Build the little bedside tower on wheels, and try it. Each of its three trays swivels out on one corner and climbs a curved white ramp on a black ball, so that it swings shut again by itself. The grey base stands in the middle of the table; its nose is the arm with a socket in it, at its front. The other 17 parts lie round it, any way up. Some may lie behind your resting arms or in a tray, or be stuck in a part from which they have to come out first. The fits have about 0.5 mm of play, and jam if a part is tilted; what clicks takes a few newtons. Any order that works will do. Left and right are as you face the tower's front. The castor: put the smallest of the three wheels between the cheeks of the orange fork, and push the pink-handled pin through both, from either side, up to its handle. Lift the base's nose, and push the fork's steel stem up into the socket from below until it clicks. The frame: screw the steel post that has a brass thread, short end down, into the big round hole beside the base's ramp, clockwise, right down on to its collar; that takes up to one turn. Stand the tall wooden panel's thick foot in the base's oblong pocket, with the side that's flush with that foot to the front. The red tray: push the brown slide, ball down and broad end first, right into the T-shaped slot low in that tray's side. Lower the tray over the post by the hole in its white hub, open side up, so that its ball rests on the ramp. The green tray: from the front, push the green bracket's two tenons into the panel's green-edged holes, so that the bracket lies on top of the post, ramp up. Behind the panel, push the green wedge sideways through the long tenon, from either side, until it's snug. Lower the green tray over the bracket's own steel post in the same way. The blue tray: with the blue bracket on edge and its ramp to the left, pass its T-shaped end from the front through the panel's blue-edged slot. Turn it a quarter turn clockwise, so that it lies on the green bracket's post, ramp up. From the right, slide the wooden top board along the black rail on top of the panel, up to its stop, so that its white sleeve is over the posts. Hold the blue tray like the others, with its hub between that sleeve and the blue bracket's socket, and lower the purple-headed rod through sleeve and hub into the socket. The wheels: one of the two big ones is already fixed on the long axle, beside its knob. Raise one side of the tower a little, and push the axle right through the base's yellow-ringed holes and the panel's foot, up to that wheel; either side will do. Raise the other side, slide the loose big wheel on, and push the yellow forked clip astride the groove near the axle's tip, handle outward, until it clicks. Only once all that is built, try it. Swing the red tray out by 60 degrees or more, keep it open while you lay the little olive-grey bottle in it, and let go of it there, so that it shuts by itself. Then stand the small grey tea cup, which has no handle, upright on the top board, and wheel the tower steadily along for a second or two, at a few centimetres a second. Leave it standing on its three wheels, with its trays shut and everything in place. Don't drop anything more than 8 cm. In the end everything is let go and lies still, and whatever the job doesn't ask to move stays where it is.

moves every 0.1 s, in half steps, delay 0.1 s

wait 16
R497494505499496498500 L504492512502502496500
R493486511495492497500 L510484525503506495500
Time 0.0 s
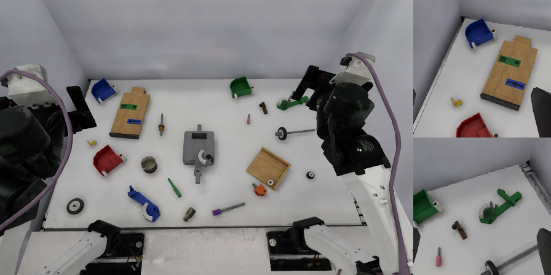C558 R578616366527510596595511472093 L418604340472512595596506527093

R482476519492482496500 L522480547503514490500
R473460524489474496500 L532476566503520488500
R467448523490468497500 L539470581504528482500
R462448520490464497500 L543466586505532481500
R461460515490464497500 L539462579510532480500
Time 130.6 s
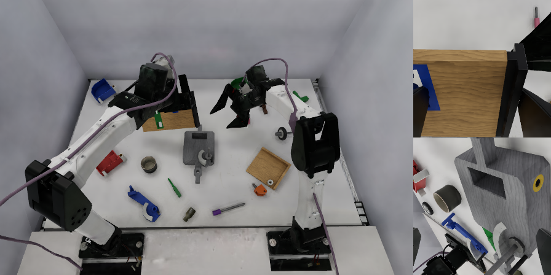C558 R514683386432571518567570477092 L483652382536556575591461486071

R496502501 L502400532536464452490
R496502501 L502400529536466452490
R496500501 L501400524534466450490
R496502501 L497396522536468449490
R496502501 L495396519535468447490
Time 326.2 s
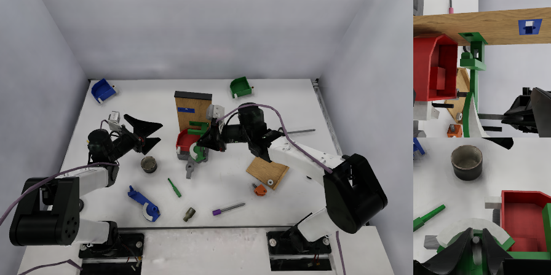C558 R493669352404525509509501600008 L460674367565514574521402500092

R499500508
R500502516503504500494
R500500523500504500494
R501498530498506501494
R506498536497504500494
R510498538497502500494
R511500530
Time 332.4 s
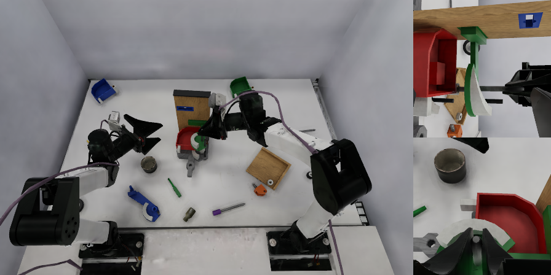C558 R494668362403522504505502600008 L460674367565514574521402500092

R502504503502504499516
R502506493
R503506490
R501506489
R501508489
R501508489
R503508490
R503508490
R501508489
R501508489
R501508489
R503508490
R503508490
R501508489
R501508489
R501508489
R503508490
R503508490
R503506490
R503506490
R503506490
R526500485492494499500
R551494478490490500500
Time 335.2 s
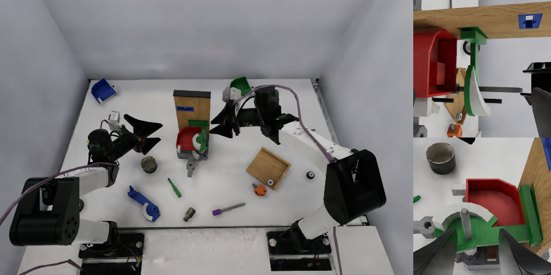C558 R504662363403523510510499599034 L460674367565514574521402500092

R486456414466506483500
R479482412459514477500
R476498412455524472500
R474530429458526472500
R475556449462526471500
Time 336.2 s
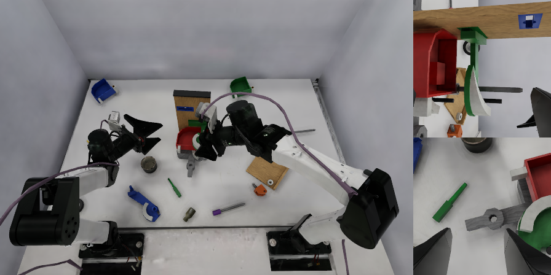C558 R492666343416550520531516594042 L460674367565514574521402500092

R471564480488528484500
R475558481493532488500
R477564477496536488500
R471576467494538487500
R469582451497538487500
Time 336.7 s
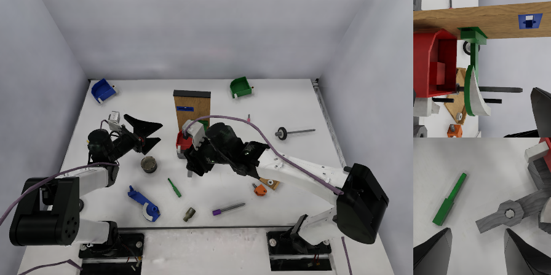C558 R486679337426559531547513587042 L460674367565514574521402500092

R474580454501544492500
R484574457505546493500
R488566456509550498500
R492558455512550503500
R499548460515548506500
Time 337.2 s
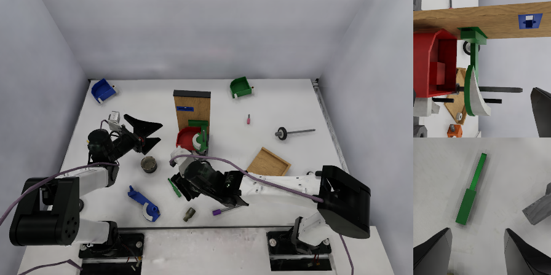C558 R480693324437563546562505578042 L460674367565514574521402500092

R504542466516544510500
R507534477516542513500
R509528483516538513500
R509522488511530511500
R504516505506524508500
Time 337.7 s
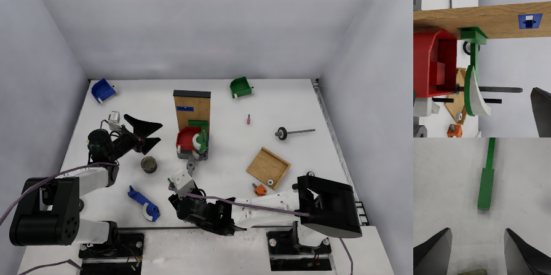C558 R479700315445554564575499566042 L460674367565514574521402500092

R501516517504518505500
R499518521501512502500
R496518518500508500500
R495516517500506500500
R493514521500506500500
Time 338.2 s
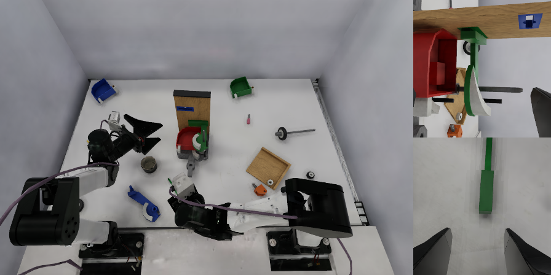C558 R478703316447550568579500561042 L460674367565514574521402500092

R492514519
R494510515
R496504511
R495498507
R497498505
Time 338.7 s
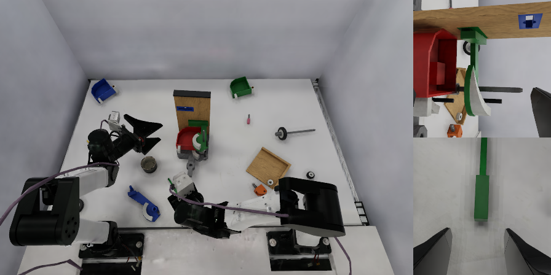C558 R478705318448550569580500560042 L460674367565514574521402500092

R497500505
R497500505
R497500505
R497500505
R497500505
R497500505
hold
R503504500
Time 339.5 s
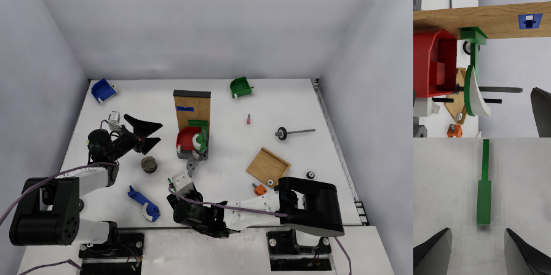C558 R477704318448549570580501559042 L460674367565514574521402500092

R504504502
R504504502
R498516514499504496500
R491526525498506494500
R493524523498506494500
R490522523
R486512518
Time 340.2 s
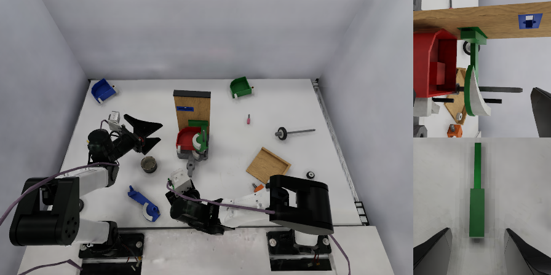C558 R476708322452551571582499557042 L460674367565514574521402500092

R484510518
R480510516
R480508510
R479506509
R479504506498496504500
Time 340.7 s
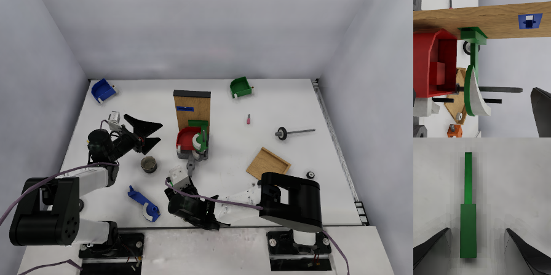C558 R475710326454552572583498555042 L460674367565514574521402500092

R482504506498496504500
R482506506
R487506503
R490506500
R492506496496494501500
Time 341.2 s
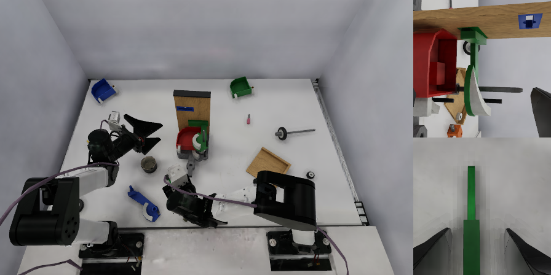C558 R473711328453550573583499555042 L460674367565514574521402500092

R492504493497494502500
R492504493498494501500
R492504493
R495506494
R497506492
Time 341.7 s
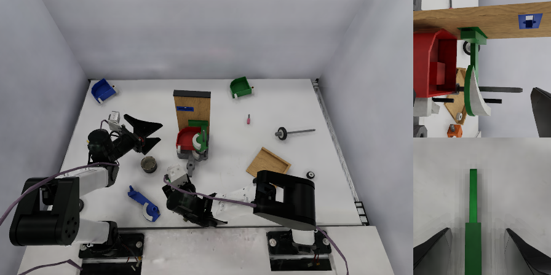C558 R473710328452550572583499556042 L460674367565514574521402500092

R497504492
R497504492
R497504492
R497504492
R497504492
R497504492
R498504494
R499504496
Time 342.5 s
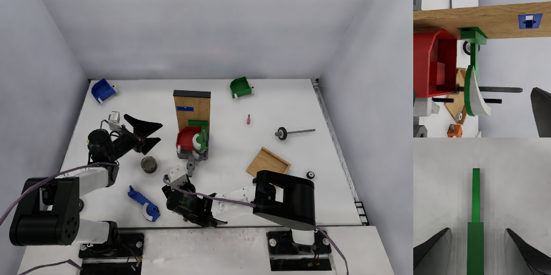C558 R472711328451550571582500557042 L460674367565514574521402500092

R499504496
R500504497
R500504497
R502504499
R500504497
R500504497
R500504497
R502504499
R502504499
R513508487499502498500
R524510476
R525510480
R526510482
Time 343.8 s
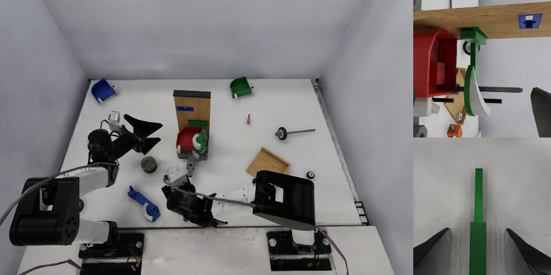C558 R472711327450549571582500557042 L460674367565514574521402500092

R515510493496502495478
R506508501496500495478
R506508501496500495464
R504508499496500495479
R505508496496500495489
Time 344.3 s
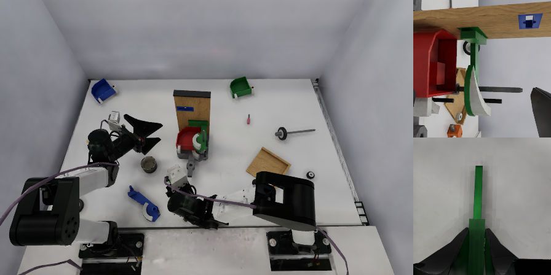C558 R472711327450549572582500557012 L460674367565514574521402500092

R503508498496500495490
R505506496496500495490
R505506496496500495490
R507484499496502498490
R511458501496506498490
R510444500495502497490
R508428497496500498490
R502418499
R501420502
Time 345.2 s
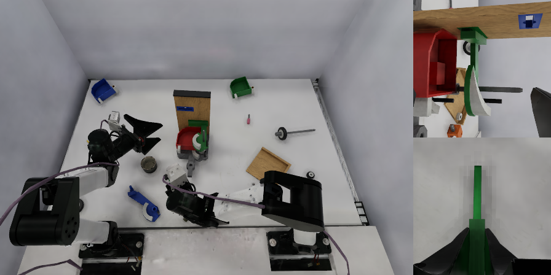C558 R473706326451551571582499557011 L460674367565514574521402500092

R505442503
R508464504
R507482505
R502490506
R498488507
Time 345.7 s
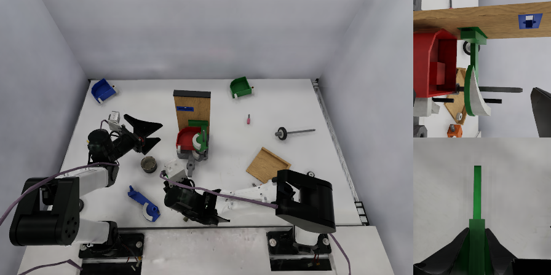C558 R472700326451551570582499558011 L460674367565514574521402500092

R498488507
R498488507
R499490506
R499490506
R499490506
R499490506
R499490506
R501490504
R502494503
R503496500
R503496500
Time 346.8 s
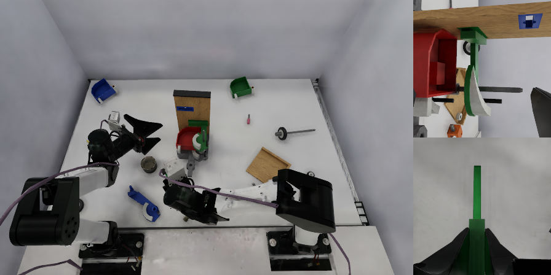C558 R472699327451551571582500557012 L460674367565514574521402500092

R501496502
R501496502
R500496500
R500496500
R500496500
R500494500
R500496500
R500496500
R511488501502502499490 L502496509483500498491
R521480504503504498490 L504494515466500496491
R543462509508506494490 L507488522452498494483
R561442516513510490490 L509484521444498493489
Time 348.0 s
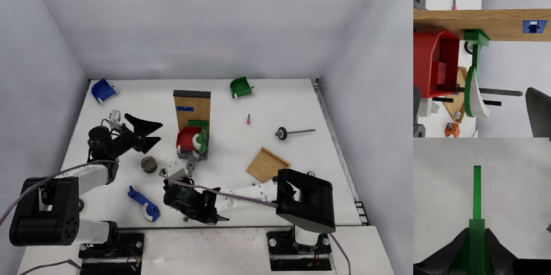C558 R473699327452552570582498557012 L460674369565519573521402507083

R582428520517514486490 L510496513441498493483
R599434522519516482490 L508508507439498494490
R605452519519518475490 L508516501442498495493
R612468519518518471490 L511520501442498495490
R615474516516518469490 L512522503443498496490
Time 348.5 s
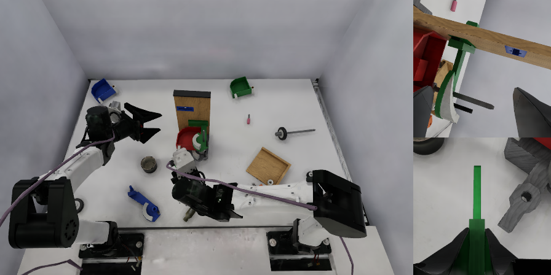C558 R480685330455547576585495553012 L460668373565533568518406529064

R614478515515516468490 L512520503445498495493
R618478517515516468490 L511516501445498495489
R619478518517514466490 L510512503445498495490
R609490519515512468490 L510512500448498495493
R604500532513506464490 L513510500445498495495
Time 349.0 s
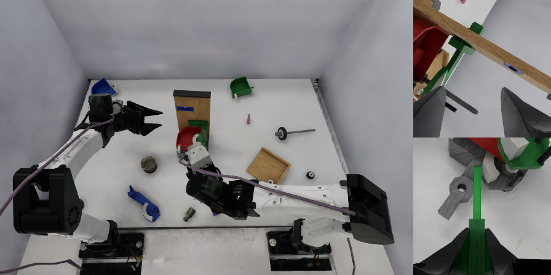C558 R497676333466545583587481545012 L461668377565549557515417554045

R600510546511500463490 L514510499439498494495
R579518539510498467490 L513512494448498495500
R562528543505486468490 L514512492448500495500
R540530550503476472490 L513512487444500493500
R530532548501474476490 L514508492449500494500
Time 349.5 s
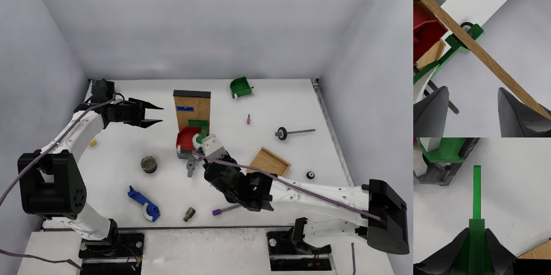C558 R512675341475545586583465543012 L462667380566560545512432573040

R530526558508470478490 L517504492447500494500
R523516558514462479490 L517504486443500492500
R516512549515464483490 L517502486448500492500
R522500557522464483490 L519502485443500492500
R520492558528458483490 L520500480436500490500
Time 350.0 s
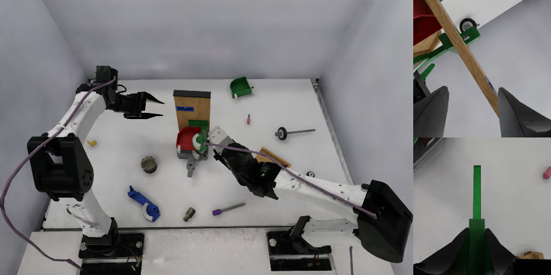C558 R521681354473548583572453551012 L462666384566568532510450586040

R512492541524466489490 L520498480446500489500
R521484542529466488490 L521498478440500489500
R518476539534464486490 L522496473434500488500
R523474543541462481490 L525492483432500488500
R532470546544464478490 L529498479430500486500
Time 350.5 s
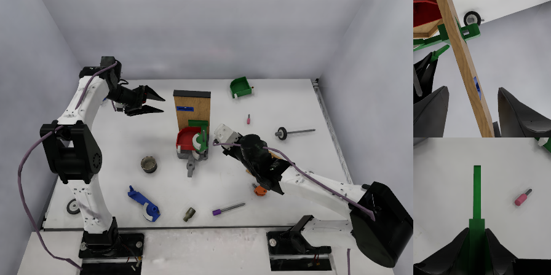C558 R528681364464542583558440556012 L463665388567573516508472596040

R509468541547458478490 L546520464437500488500
R494470541548454480490 L561534457449500490500
R477478536545454482490 L554524455463500491500
R469490532540456483490 L538514465471500492500
R458490528540454486490 L520502477481498492500
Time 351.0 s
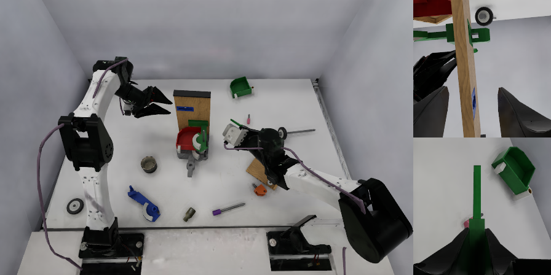C558 R533678374453529583540423550012 L469670387568573499509493599040

R454488529541454488490 L510496484484496492500
R453488524541454488490 L510496484484496492500
R453486522544454488490 L509496483485498491500
R455476518548456490490 L509496483485498491500
R457470516552456492490 L509496483487498493500
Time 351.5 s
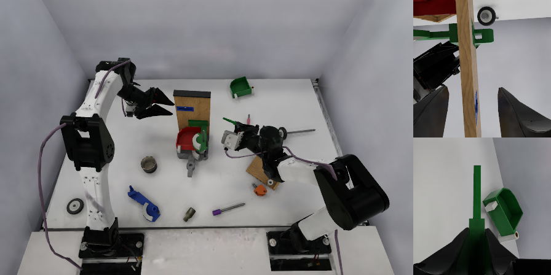C558 R528682380437523574521413545012 L470670386568573498509495599040

R460466514555458492490 L508496484487498493500
R465464510557458491490 L508496484487498493500
R468468502557460491490 L509496483487498493500
R472472497557460491490 L509496483487498493500
R473478488557460491490 L509496483487498493500
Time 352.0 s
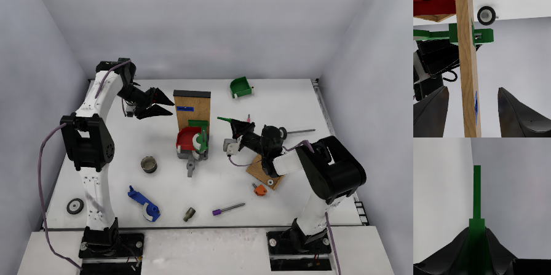C558 R524684384423512563508404528012 L470670386568573498509495599040

R475480484554464491490 L509494483487498493500
R481476482545472495490 L509494483487498493500
R477472480536478497490 L508494484488498494500
R475472481527484499490 L506494485488500494500
R475480484523486500490 L506494485489500496500
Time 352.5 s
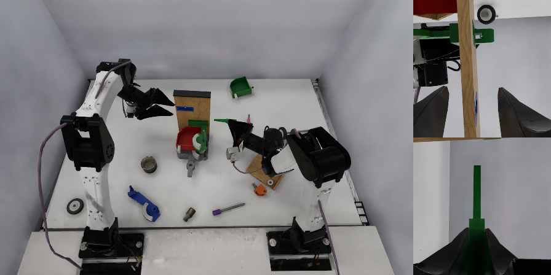C558 R522684384415504552501400508012 L470670386569572497508496600040

R475488484517488499490 L506494485489500496500
R482496486512492499490 L506494485489500496500
R483494485509492498490 L506494485489500496500
R484492487507494499490 L506494485489500496500
R484494487507494499490 L506494485491500495500
